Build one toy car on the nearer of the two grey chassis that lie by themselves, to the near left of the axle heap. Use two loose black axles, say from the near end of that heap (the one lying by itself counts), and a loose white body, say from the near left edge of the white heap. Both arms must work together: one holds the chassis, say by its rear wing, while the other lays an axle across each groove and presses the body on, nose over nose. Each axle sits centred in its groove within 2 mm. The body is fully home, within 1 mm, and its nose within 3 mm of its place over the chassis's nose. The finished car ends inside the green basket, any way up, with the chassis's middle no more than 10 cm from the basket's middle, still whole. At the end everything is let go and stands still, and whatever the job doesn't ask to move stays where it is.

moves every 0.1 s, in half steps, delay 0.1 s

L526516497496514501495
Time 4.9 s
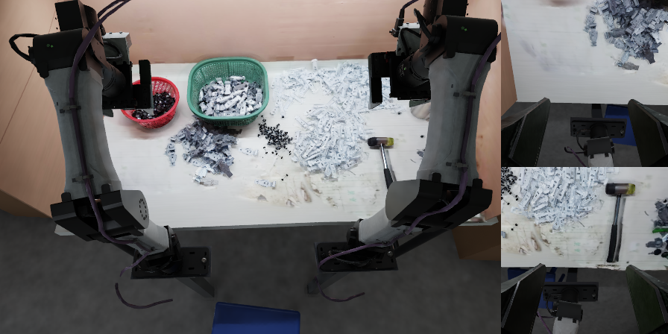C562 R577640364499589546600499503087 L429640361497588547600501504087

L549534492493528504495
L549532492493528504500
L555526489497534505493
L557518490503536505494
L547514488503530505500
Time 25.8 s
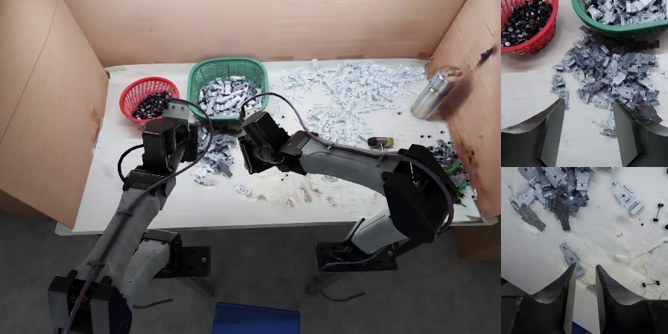C562 R496691354456576548585518550023 L450677366504546588599512489054

R585474505493478485506 L529492494489534506500
R570474502496480489500 L526486499493530506500
R567472499496476489506 L528484496493530506500
R571476498493474487506 L529486494491532504500
R584474503493476485500 L531488494489534504500
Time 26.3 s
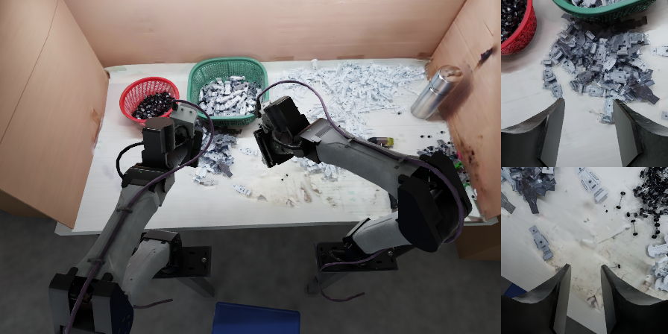C562 R510689358460581543583512555034 L453680364514555583595515474054

R569476498494478489500 L528486496493530504500
R566478493496476489500 L529490494491532504495
R570480494494474489500 L529490492491532504495
R582478500495474487500 L531490492489536504500
R565478497496476491500 L525488495493530504500
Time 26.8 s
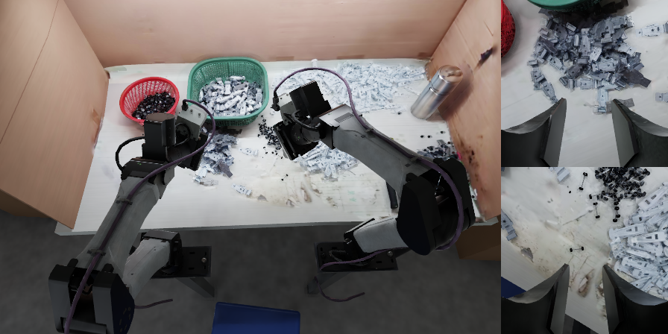C562 R526687362465585539580506559036 L457682362524562574589516458050

R562482493496474491500 L527488492493530504500
R568484494494472489500 L527490490491532504500
R582482500493474487500 L531490490489536504500
R563486497494476491500 L529488492490532502500
R530496486491478496500 L534494487487538505500
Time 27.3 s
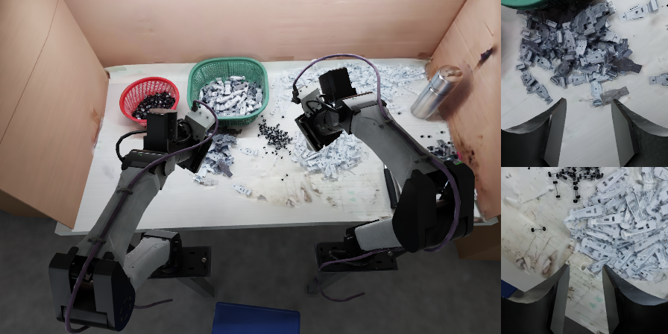C562 R542683367470587538577498564036 L459683360532569565581516443050

R506504478489482498500 L539498482483544506500
R496502478488486502500 L544502477479550508495
R496500482491490504500 L551504471478554511495
R494498483491490504500 L555506468480556514495
R495498485491492504500 L554506466481556516500
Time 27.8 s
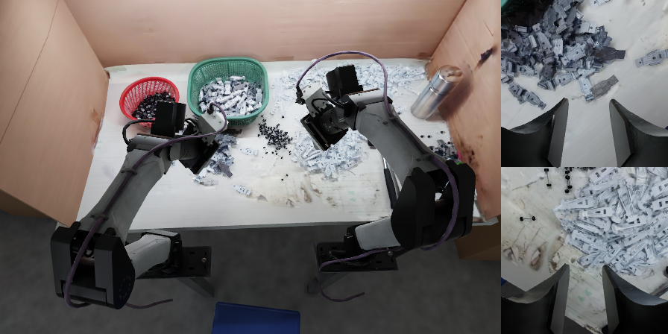C562 R545683366471589536573496569036 L465686357539579547564514424045

R497500486493494504500 L554508466484554520500
R498502490495496503500 L552508467486552521500
R500502492 L548510468489550525500
L543510471490548529500
L540510474490546531495
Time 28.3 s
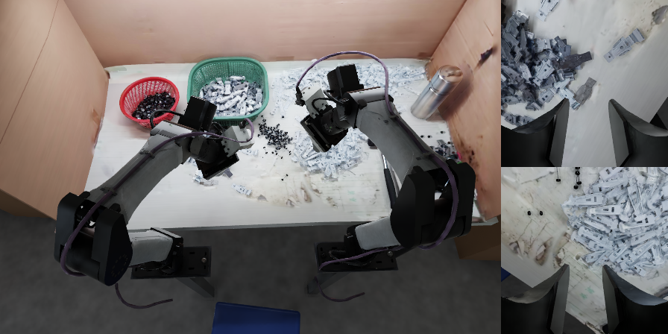C562 R544683364468589531570500571036 L476689351540588526533513406044

L538510476490546531495
L536512474490546531500
L535512472488546533500
L535512470488546533500
L535512470488546533500
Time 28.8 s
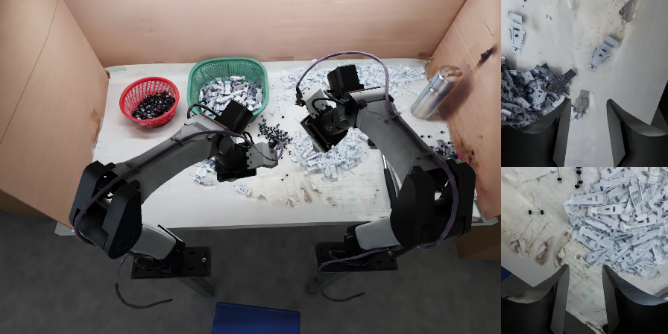C562 R544683364468589531570501571036 L486693348529595511501512401039

L531516471488544533500
L529520472488544533500
L525530474490540533495
L520534480492536530495
L511528483495528524500
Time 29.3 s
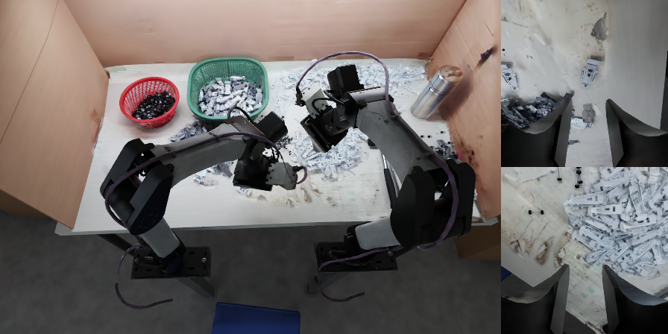C562 R544683364468589531570501571036 L495698343514599502471506404036

L506524491496522519500
L505518493497516515500
L505520495497514513500
L507518496496512511500
L510516498498512509500
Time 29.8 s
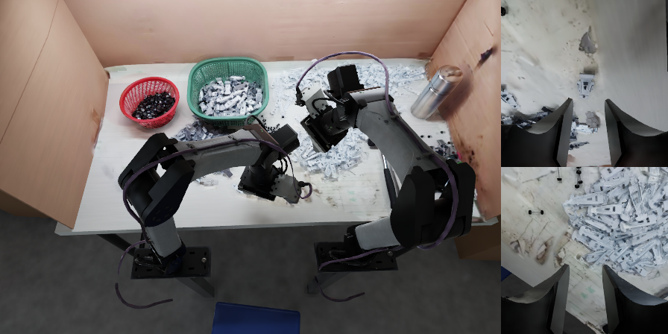C562 R544683364468589531570501571036 L496703342504600500460501408035

L512516500500512508500
L512516500500512508500
L512516500497510507500
L508512500497508507500
L506506501497506505500
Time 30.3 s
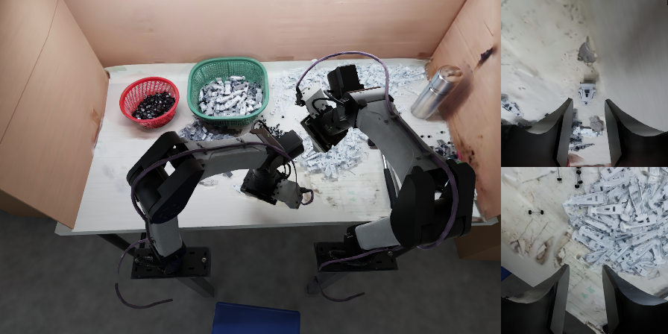C562 R544683364468589531570501571036 L498707341501600500455500410035

L506502499
L506500499
L506500499
L506500499
L504500497
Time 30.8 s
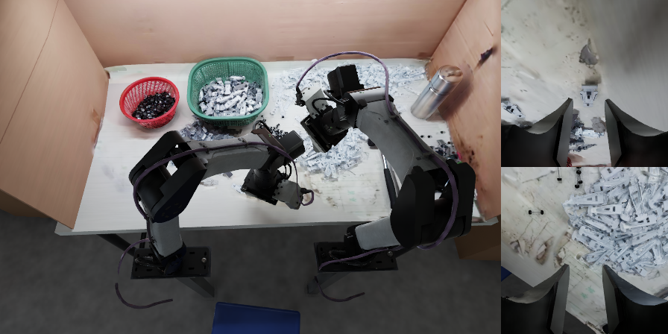C562 R544683364468589531570501571036 L498707342501600500454501411035

L497500495
L494500493
L493500493
L493500493
L495500495
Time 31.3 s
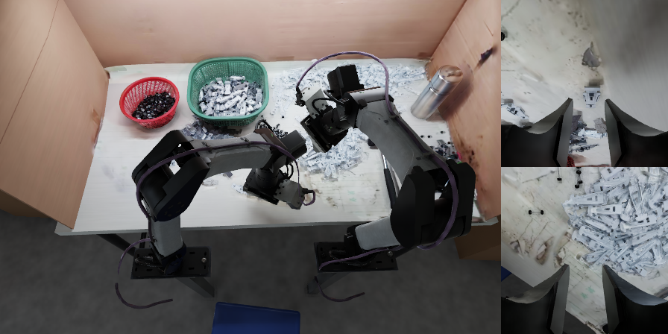C562 R544683364468589531570501571036 L499707342500600500453500412035

L497500496
hold
hold
hold
L498504500506500511500
L496508501512500520500
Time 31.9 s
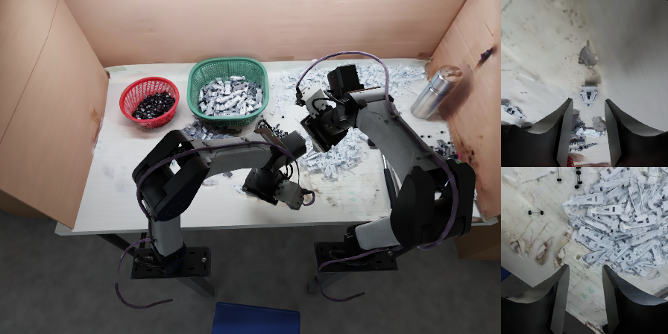C562 R544683364467589531570501571036 L499707342499600499453498412035

L494512499516500529500
L488512502519498535500
L485512505521494532500
L483510508520494529500
L481510508516492519500
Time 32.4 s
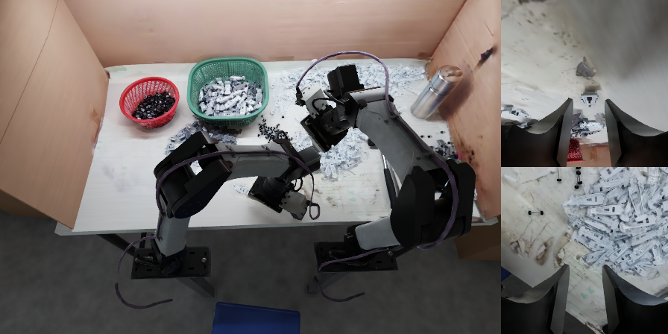C562 R544683364467589531570501571036 L500710341482598507449497414035

L485510507511492512500
L487508507507492507500
L491512504507494503500
L493516504505496503500
L493514504504496501500
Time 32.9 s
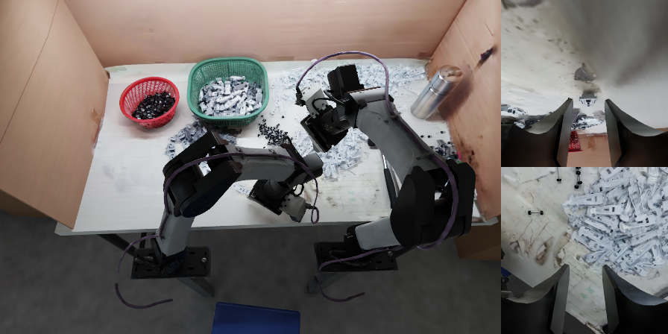C562 R544683364468589531570500571036 L498712341476596510450497413035

L493516504504496501500
L495516503506496499500
L495516503506496499500
L493514504504496501500
L490514502504496501500
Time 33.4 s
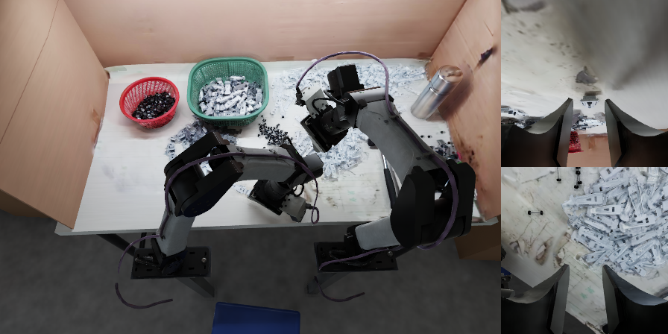C562 R544683364468589531570500571036 L499713341476596511450497413035

L490514500504496501500
L492512500
L496506501
hold
hold
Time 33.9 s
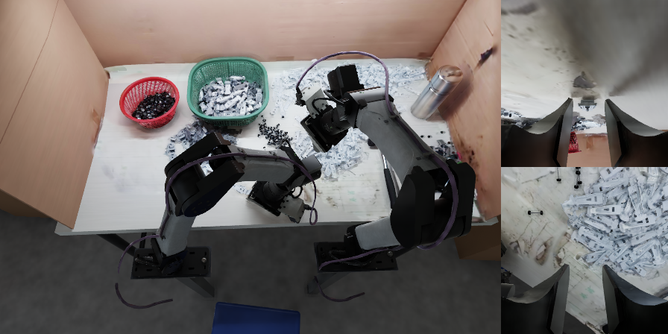C562 R544683364468589531570500571036 L497714341475596512452499413035

hold
hold
hold
L498500500498500500472
L498500500498500500472
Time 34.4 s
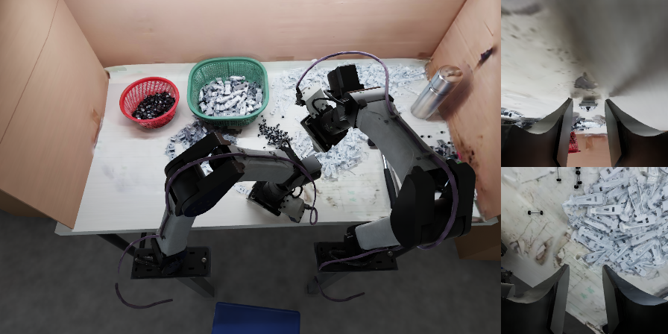C562 R544683364468589531570500571036 L497714341475596513452499412029

L500500500498500500485
L500500498498500500489
L500500498498500500489
L500500500498500500489
L494476499498494500490
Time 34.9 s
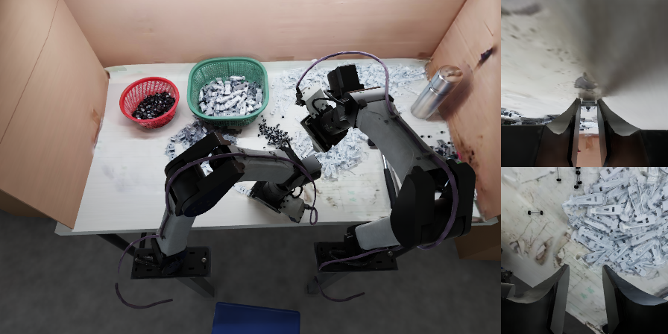C562 R544683364468589531570500571036 L497714341475596512452499412018

L488452500498486500490
L476446501500474500490
L466442503500462498490
L454450503502454498490
L447454503501448496490
L451458502503446493490
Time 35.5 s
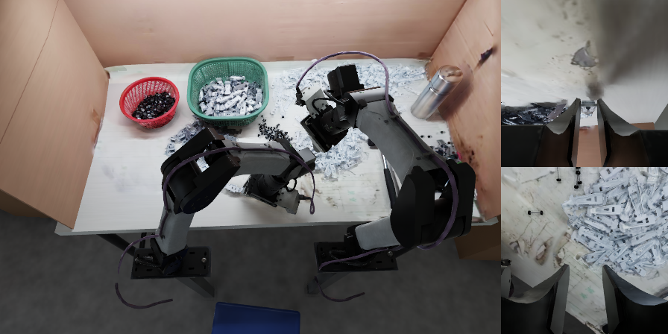C562 R544683364468589531570500571036 L491711343470595508468497405018

L453462497501444494490
L460466492501444494490
L465470489499444494490
L475472489499444494490
L483472489499444494490
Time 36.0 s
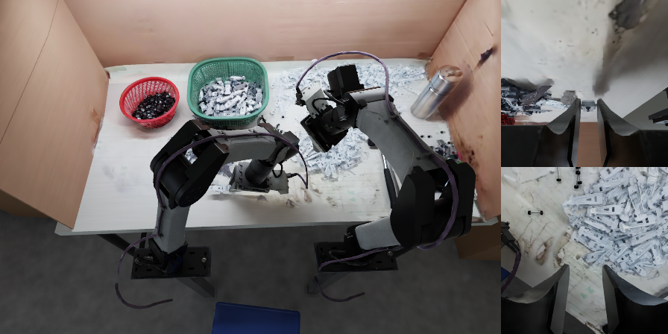C562 R544683364468589531570500571036 L482709344469595499501499400018

L492472491501442494490
L498474492501442494490
L498478492499442496490
L496480491497442496490
L496484491496442499490
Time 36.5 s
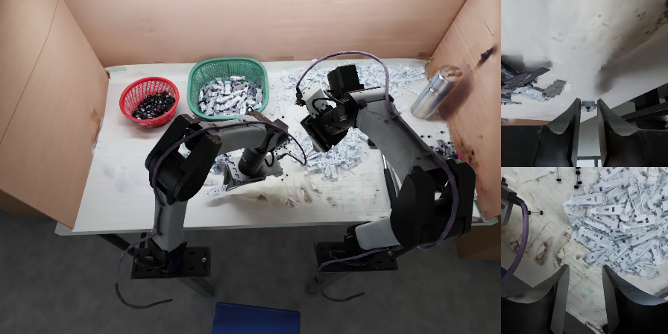C562 R544683364468589531570500571036 L479707344473596492535502406018

L494486489496442499490
L496488489496442499490
L496486491496440499490
L498486492495440497490
L500486492495440497490
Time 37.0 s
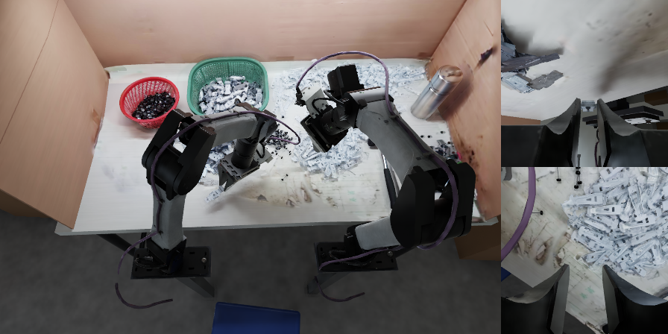C562 R544683364468589531570500571036 L476707344477596484565502424018

L500486490495442497490
L500486492495442497490
L500486492495442497490
L500484492495442497490
L500484492495442497490
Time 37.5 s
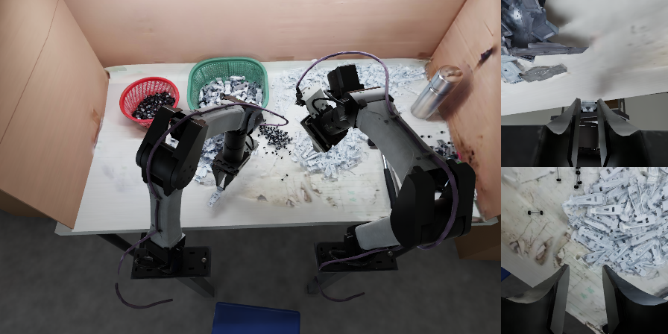C562 R544683364468589531570500571036 L474707344484596477587503451018

L502484489495442497490
R478520492 L502486489495444497490
R458540484 L502486487495448495490
R449550480500502498500 L502486487495456495490
R439548482 L504486491497458495490
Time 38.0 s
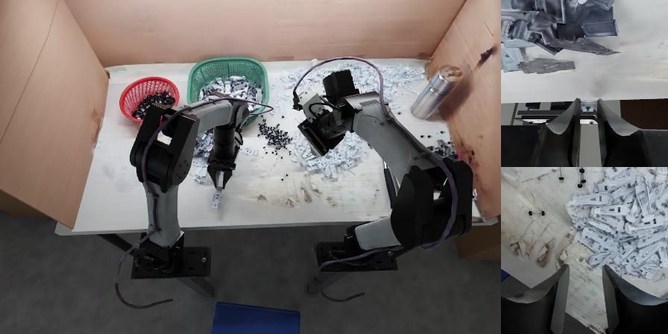C562 R542688362468590530570501572036 L473708344491596472598503481018

R437546490506506501500 L505484495501458494490
R442544494506508501500 L505484497501460494490
R439548492506508501500 L506484501503456493490
R442548496504508501500 L510484508507456493490
R448544496504508501500 L510484508509460492490
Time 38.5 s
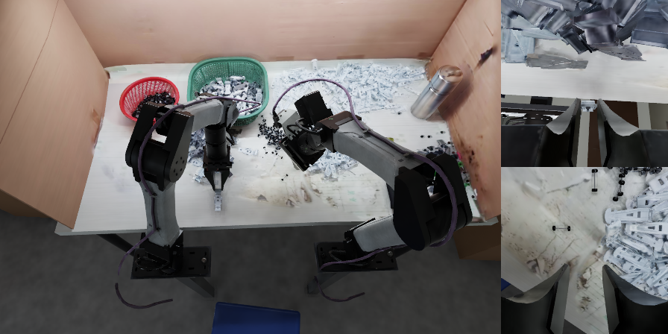C562 R531698357469590529569500573036 L471708343497595468600505505018

R457538499504508501500 L510484510509464492490
R461532500504508501500 L513484512509466492490
R465528499504506501500 L513484512508470490490
R471526498 L512484510508474490490
R477522497 L512482510508478490490
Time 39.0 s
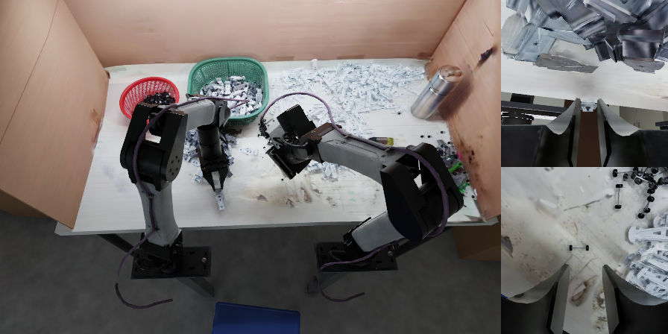C562 R523705356470590531570499571036 L471709343502595468597506524018

R482516500 L512482510509482492490
R485512499 L509484513509470492490
R490508500 L507488513509458492490
R491508498 L504490518509448492490
R493508497 L506492521511444492490
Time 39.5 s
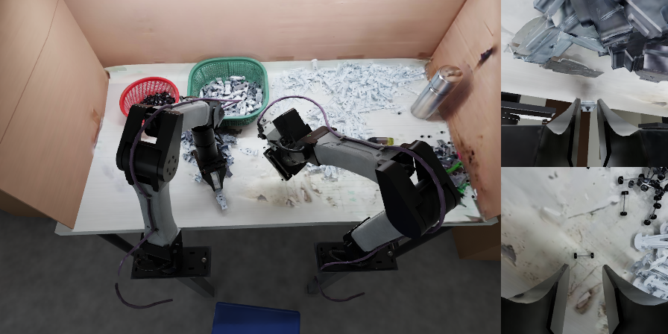C562 R522706356470590532571499570036 L470710343506595469592507539018

R493508495 L512488520511458492490
R495508497 L516484517511474492490
R498504498 L518480517511486492490
L515480513511492492490
L513478512509494492490
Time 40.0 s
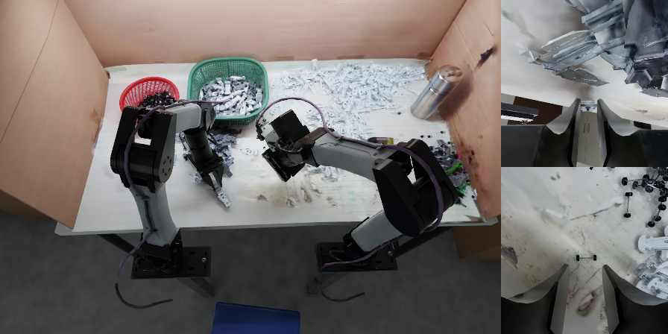C562 R521707355470590532571498570036 L470712344511595471583507555018

L512478510508496490490
L510482508509496492490
L507488505505498495490
L502496502
hold
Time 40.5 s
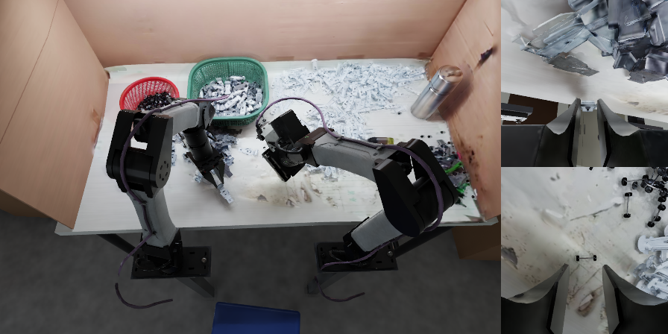C562 R521707355470590532571498570036 L472709346515596476582502557018

hold
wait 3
R498502509
R495506517498502498500
R497516517495502495500
R498516519495504495500
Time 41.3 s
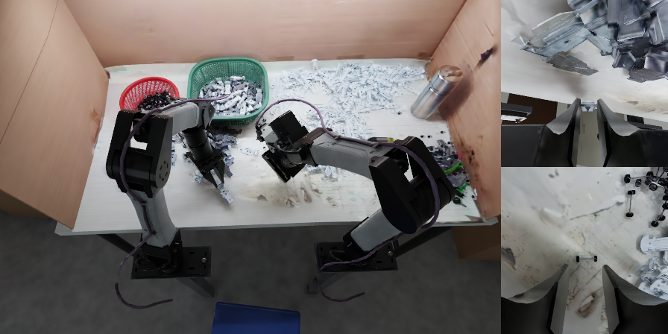C562 R521710355472591530571499570036 L472709346515596476582501557018

R494504522
R494498520502504500500
R496496519502502500500
R495498517500502500500
R495500517
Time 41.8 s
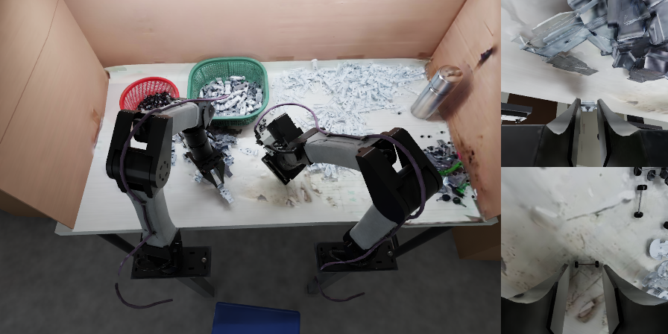C562 R522714354476594526572499570036 L472709346515596476582501557018

R495498515500502500500
R497502513
R498504513
R498504513
R500504510
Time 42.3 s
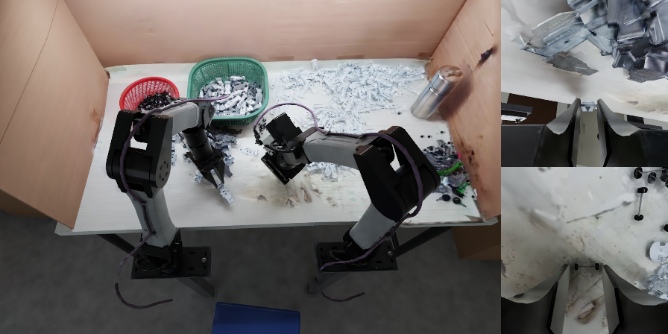C562 R522714355476594526572499570036 L472709346515596476582501557018

R498504511
R500504510
R500504510
R498504511
R498504511
R500504510
R500504510
R498504511
R498504511
R500504510
R500504510
R497492515502502502500
R493482518505502505500
R493482518505502505500
R493482518505502505500
R493482518505502505500
R493482518505502505500
R493482516505502505500
R493484514505500503500
R496488509
R499492506
R500494502
R500496502
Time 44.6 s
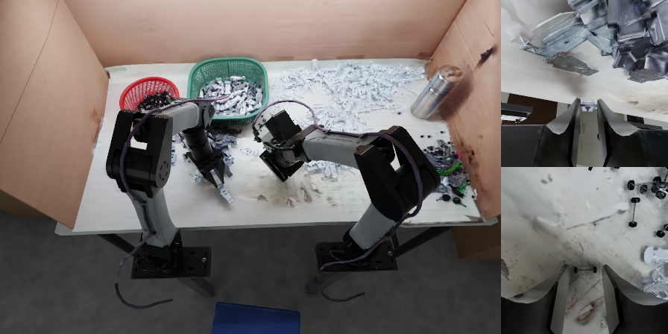C562 R520713357475593527572499570036 L472709346515596476582501557018

R500496502
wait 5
R504504497
R505508495498500498500
R505512495497502496500
R507516493
R507518493495500495500
R508520490495500495500
R508522490495500495500
R508522490495500495500
R508522490495500495500
R508522490495500495500
R508522490495500495500
R508522490495500495500
R509520492495500495500
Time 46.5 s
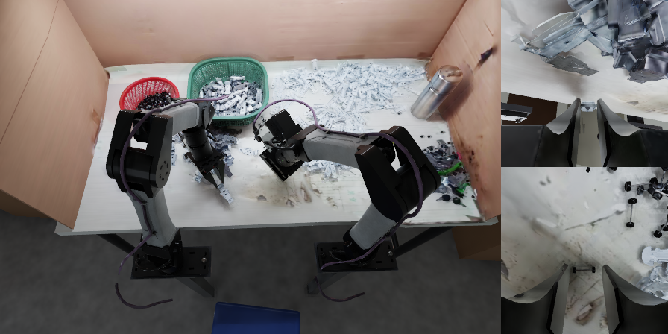C562 R520713357475593527572499570036 L472709346515596476582501557018

R507514493
R505510495
R503506495
R504504497
R504504497
R504504497
R504504497
R504504497
R504504497
R504504497
R504504497
R504504497
R504498497500500500500
R502490498502500502500
R502492498
R502492498
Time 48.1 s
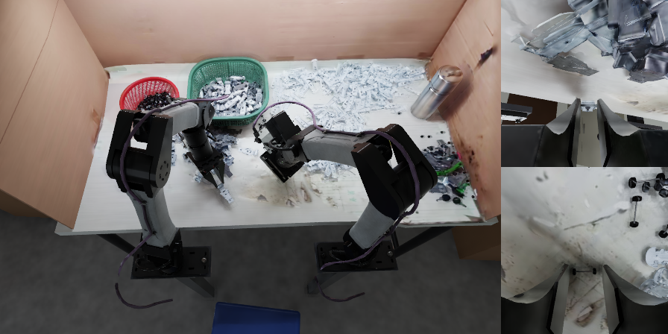C562 R521714356476593526572499570036 L472709346515596476582501557018

R504496497
R503498495500500498500
R505502495
R505506493497500496500
R505506493
R505504495
R505504495
R505504495
R505504495
R505504493
R505504493
R505504495
R505504495
R505504495
R505504495
R505504493
R505504495
R502494498500500500500
R500482502505500503500
R500482502
R500484500
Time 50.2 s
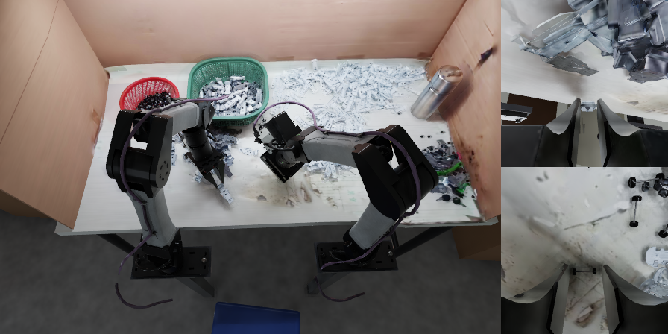C562 R521714356476593527572499569036 L472709346515596476582501557018

R500484500
R500484500
R500484500
R500484500
R498484502
R496484503
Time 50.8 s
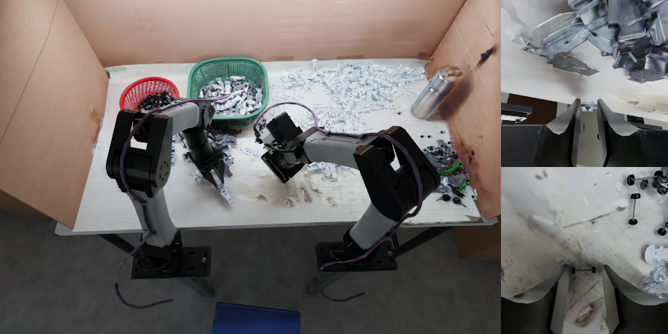C562 R521714356475593528572498569036 L472709346515596476582501557018

R498488500
R498492500
R498494500
R496496501
R496496503
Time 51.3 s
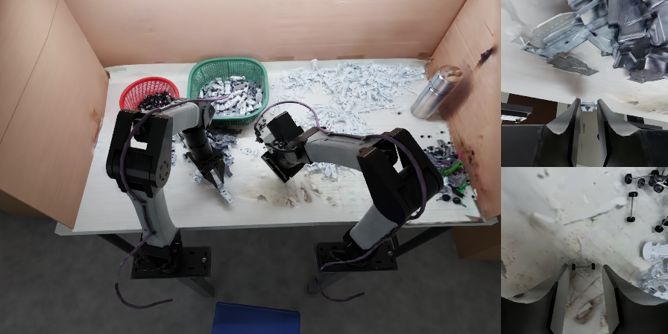C562 R522713356475593528572498569036 L472709346515596476582501557018

R495496505
R495494505
R495494505
R495496505
R495496505
R496498503
hold
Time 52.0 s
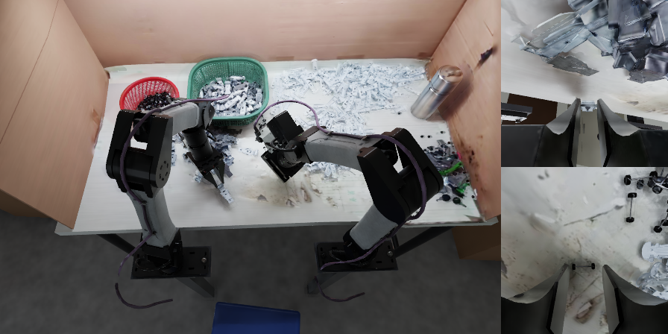C562 R521712356475593528572498569036 L472709346515596476582501557018

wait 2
R500506498498500498500
R502512498495500497500
R503516495495500497500
R505520493493500495500
R506522491493500493500
R506524491493500493500
R506522491493500493500
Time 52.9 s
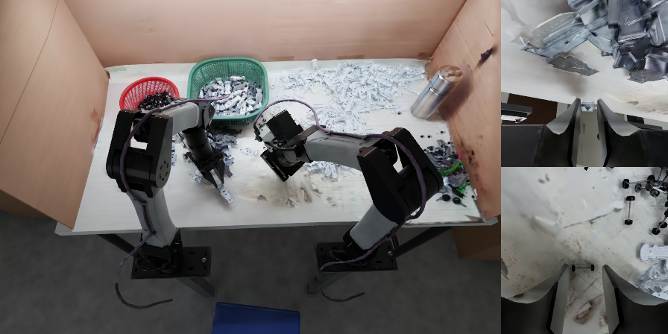C562 R521712357475593529572498569036 L472709346515596476582501557018

R506520491493500495500
R504520491493500495500
R504520491493500495500
R505516493495500497500
R503508495
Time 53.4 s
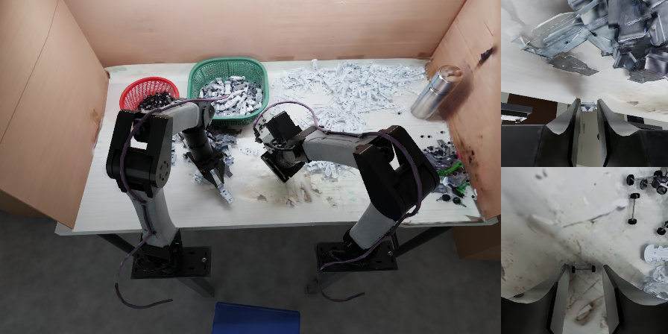C562 R521714356476593527572498569036 L472709346515596476582501557018

R502504498
R502504498
R502504498
R502504498
R502504498
R502504498
R502504498
R502504498
R502504498
R502504498
R502504498500500498477
R502504498500500498477
R504504499500500498485
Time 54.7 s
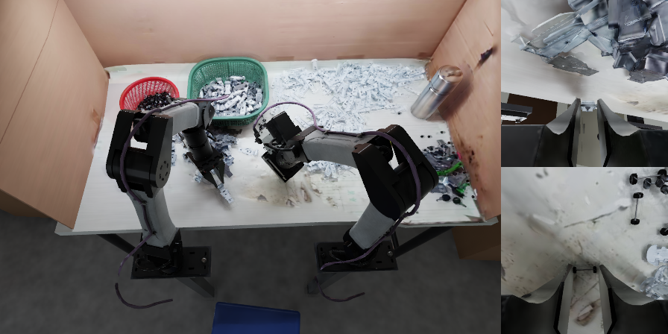C562 R521714356476594526572499569026 L472709346515596476582501557018

R504504501500502498489
R504504499500500498489
R504504499500500498489
R500466498
R497430496502502500490
R478410494508504509490
R456392497518506519490
R427400491526508529490
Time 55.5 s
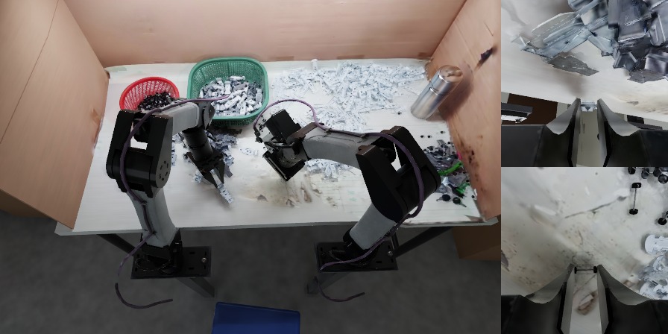C562 R521710354478594525573499569024 L472709346515596476582501557018

R410416488530510535490
R423438493525512532490
R422448498528516535490
R416448499531518541490
R418446500531516541490
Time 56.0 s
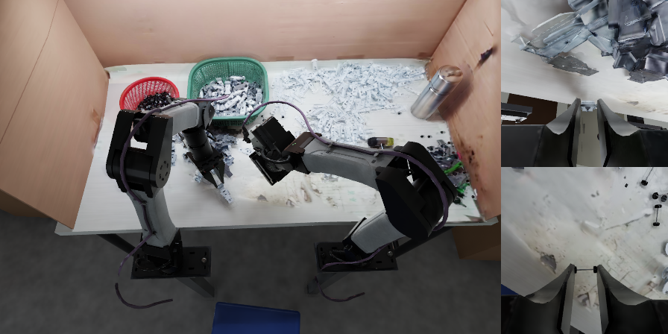C562 R509703350467587536574500567024 L472709346515596476582501557018

R409436504536516546490
R402428510539518549490
R410430510534516546490
R406426509534518548490
R402424508537520552490
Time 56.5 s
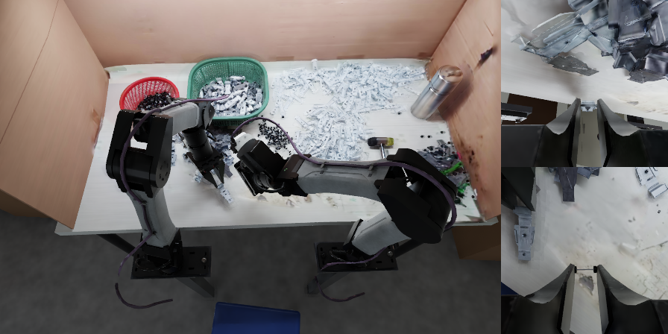C562 R495701346457575550576501564024 L472709346515596476582501557018

R415434505532516547490
R420444506527516543490
R425448511526518540490
R430456506523514534490
R438462507518512529490
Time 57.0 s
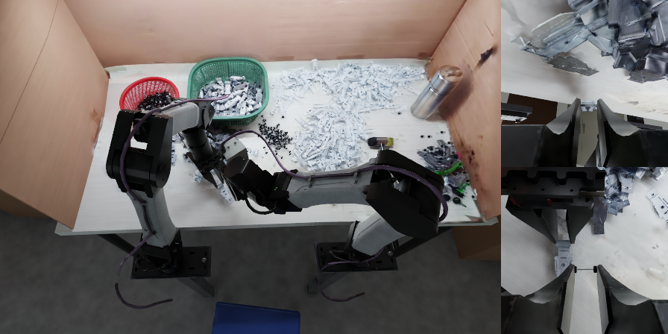C562 R482698344449559563579504561024 L472709346515596476582501557018

R455468511513510522490
R466476513508508517490
R467478511505506513490
R465478509504504511490
R463476510504502511490
